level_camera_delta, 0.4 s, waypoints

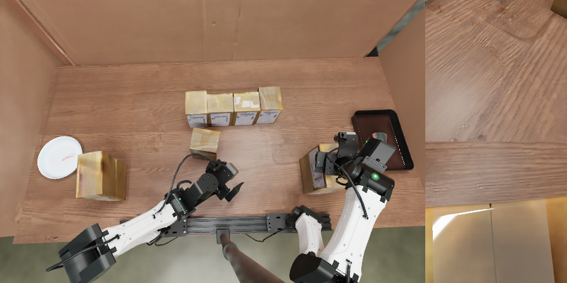R 395 722 185, 12 87 47, 99 -10 -8, 93. L 62 785 143, 72 51 48, 61 -11 -79, 93. Camera 908, -1 95 32, 100 1 0

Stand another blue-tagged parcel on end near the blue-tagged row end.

R498505511504489511501 L500500500500500500501
